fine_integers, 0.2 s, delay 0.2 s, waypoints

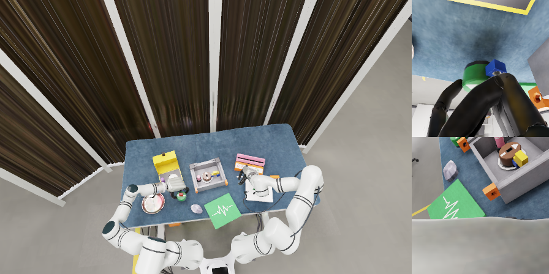R 353 -173 118, -13 72 -68, 88 -24 -41, 32, tips -18 96 111, -35 122 135, -30 86 77, -42 85 60, -61 80 54. L 333 170 58, -47 -18 -86, 37 -93 -1, 53, tips 13 87 122, 34 131 144, 31 83 84, 45 84 68, 61 80 58. Camera -95 34 1296, 55 -3 -83, -10 -99 -3
35324,-17333,11797,-19796,-12722,-3987,3191,-1819,9581,11057,-3524,12239,13493,-3007,8627,7738,-4200,8550,5983,-6096,8044,5381,33267,17010,5835,28949,5635,-7869,5322,1269,8711,12154,3374,13106,14363,3067,8290,8352,4459,8391,6763,6080,8048,5755

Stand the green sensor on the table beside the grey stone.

38359,-17144,11297,-19764,-16266,-3541,3185,-1795,9619,10991,-3518,12136,13468,-3006,8628,7735,-4200,8550,5983,-6096,8044,5382,32808,16454,3835,29812,2137,-8314,3824,1283,8672,12200,3373,13149,14367,3067,8290,8352,4459,8391,6763,6078,8050,5750
